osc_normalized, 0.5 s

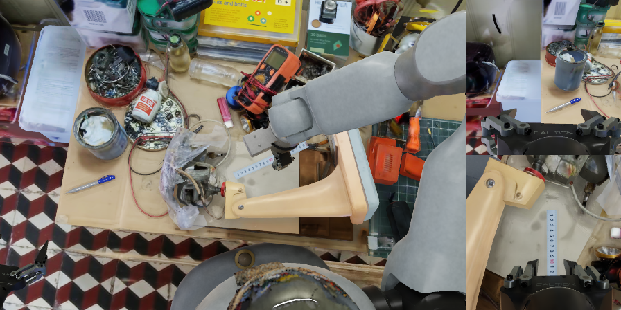R 348 -118 83, -1 9 -100, 99 16 0, 42. L 296 443 177, 75 -32 -58, -38 -93 3, 101. Camera 122 35 1234, 22 -6 -97, -26 -97 0

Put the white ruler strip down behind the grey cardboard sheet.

[0.020, -0.036, -0.163, 0.003, 0.004, 0.015, 0.17, 0.000, 0.000, 0.000, 0.000, 0.000, 0.000, -1.00]
